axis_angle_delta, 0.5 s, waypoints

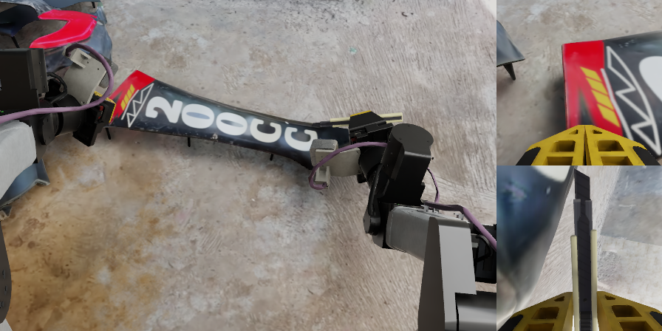R 436 -256 81, 90 7 -43, 40 26 88, 15. L 473 169 82, 58 -47 -67, -59 -81 5, 0. Camera 4 11 856, 42 -9 -91, -4 -100 8

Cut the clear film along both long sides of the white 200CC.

right position: -1.5 -1.8 -2.5; rotation: -0.07 0.89 -0.45 5.2; gripper: 0.0
left position: -1.4 0.5 -2.6; rotation: 0.24 0.94 0.23 6.1
